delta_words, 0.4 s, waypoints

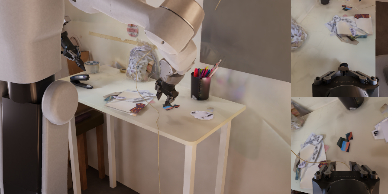R 66 541 1230, -11 78 61, 68 51 -53, 35. L -280 511 1532, 58 77 -29, -44 0 -90, 0. Camera 596, 0 39 92, 100 0 0

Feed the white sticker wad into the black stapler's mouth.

R right 124 down 5 near 15 tipnear 15 ccw 13 tipright 22 open 2 L right 0 tipaway 0
